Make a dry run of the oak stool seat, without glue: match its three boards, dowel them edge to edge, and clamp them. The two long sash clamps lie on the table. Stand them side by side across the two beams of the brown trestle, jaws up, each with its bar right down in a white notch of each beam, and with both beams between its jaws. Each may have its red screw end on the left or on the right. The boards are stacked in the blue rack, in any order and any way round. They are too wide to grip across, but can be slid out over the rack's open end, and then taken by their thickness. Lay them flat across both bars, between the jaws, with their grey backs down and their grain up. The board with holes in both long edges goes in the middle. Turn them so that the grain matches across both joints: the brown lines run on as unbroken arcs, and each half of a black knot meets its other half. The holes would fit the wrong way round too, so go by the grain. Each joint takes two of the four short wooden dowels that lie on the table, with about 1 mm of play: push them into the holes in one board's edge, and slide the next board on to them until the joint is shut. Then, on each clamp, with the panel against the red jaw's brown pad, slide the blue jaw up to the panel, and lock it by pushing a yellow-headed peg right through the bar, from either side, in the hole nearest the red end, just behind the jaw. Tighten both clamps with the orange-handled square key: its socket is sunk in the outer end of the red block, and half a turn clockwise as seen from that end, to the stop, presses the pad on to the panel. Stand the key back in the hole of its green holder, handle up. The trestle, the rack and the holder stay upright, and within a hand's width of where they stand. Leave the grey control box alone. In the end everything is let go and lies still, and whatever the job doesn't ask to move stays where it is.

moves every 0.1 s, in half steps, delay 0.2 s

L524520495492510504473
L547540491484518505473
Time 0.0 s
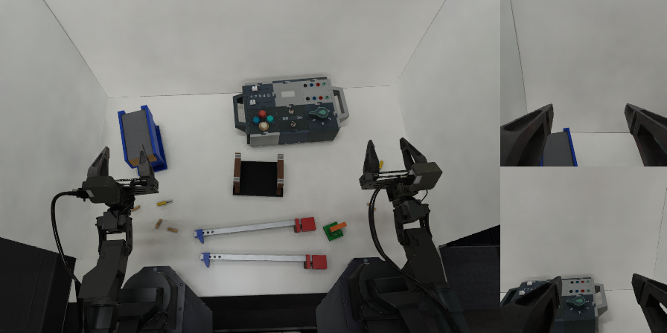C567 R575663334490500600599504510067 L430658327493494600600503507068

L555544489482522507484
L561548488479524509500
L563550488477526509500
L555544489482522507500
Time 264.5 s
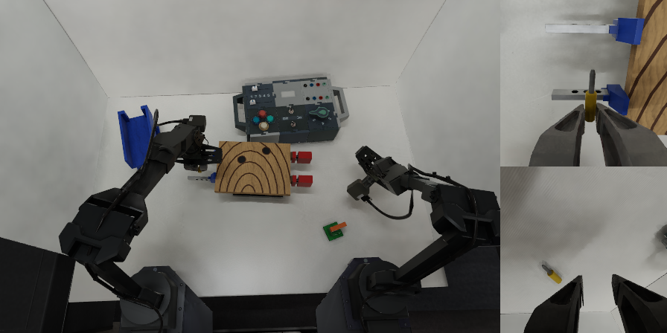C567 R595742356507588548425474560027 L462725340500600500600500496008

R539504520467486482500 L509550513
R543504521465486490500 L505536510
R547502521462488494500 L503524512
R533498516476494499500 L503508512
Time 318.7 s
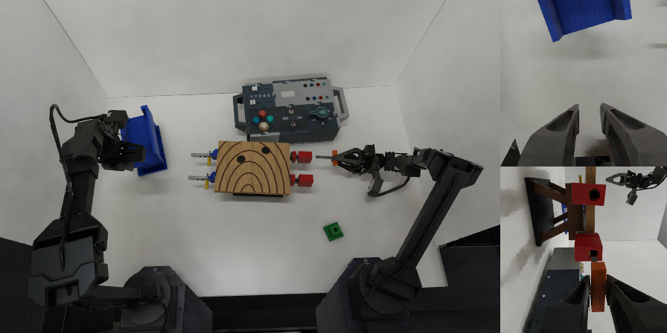C567 R562730354400500504500400500012 L413706332500600501600500497018

R488498501
R488498499
R488496499
R490494499
R490494497
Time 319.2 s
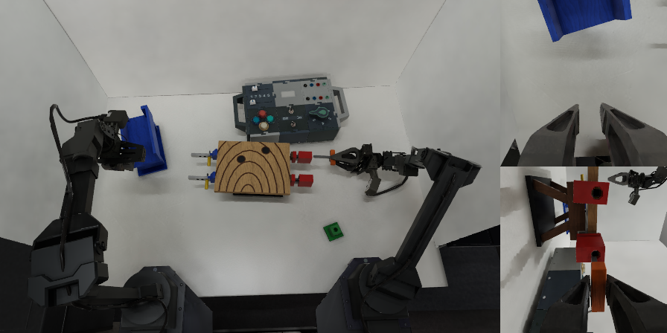C567 R560731355400501504499400500012 L413706332500600501600500497018

R490494497
R492494498
R490492497
R488492499
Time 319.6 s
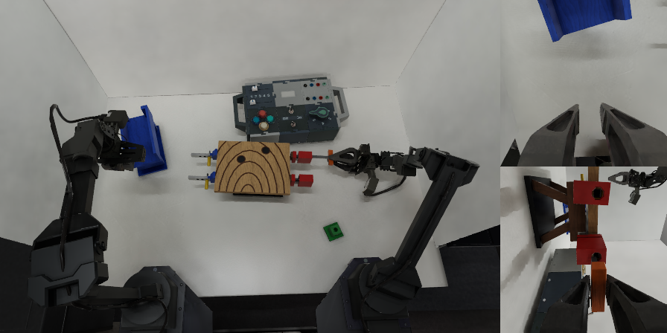C567 R559731354400501504499400501012 L413706332500600501600500497018

R488492499
R488492497
R488492497
R488492497
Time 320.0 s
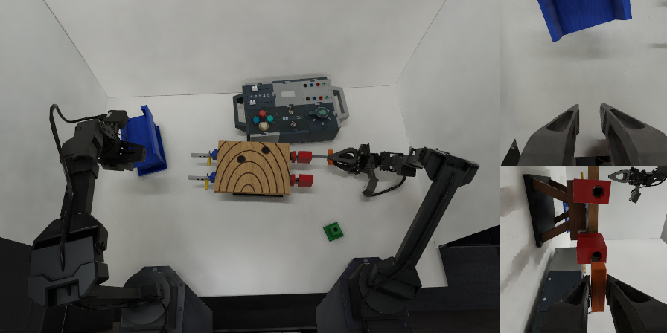C567 R559731355400501505499400501012 L413706332500600501600500497018

R488492497
R490492497
R492494496
R494496496
R496498498
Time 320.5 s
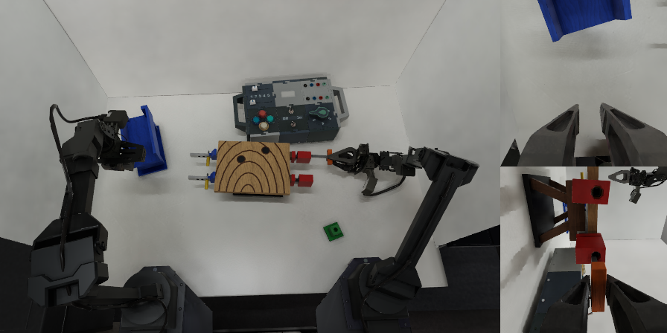C567 R558730355400501505499400500012 L413706332500600501600500497018

R504500500
R510500501
R510500503
R508500502
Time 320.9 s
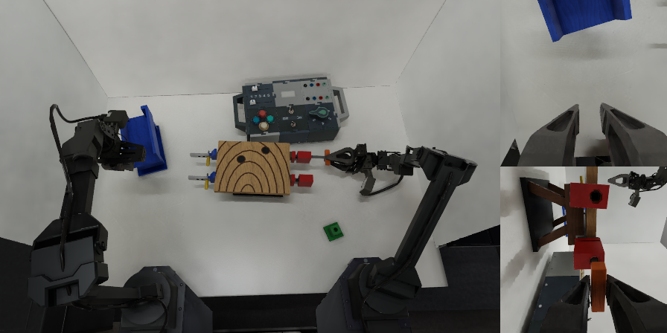C567 R556730354400501503499400500012 L413706332500600501600500497018

R506500500
R504500500
hold
hold
hold
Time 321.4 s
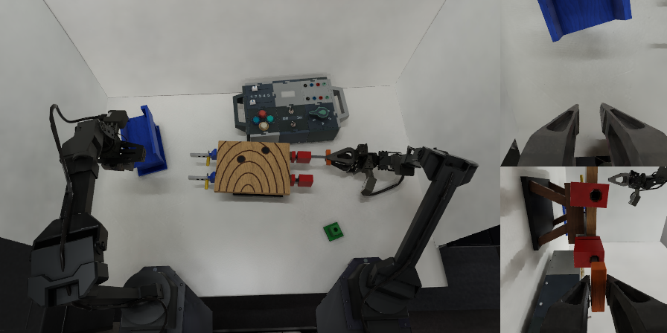C567 R557730354400501504499400500012 L413706332500600501600500497018

R496500500
R490500499
R486500501
R482500501
R484500501
R490500501
R492500500
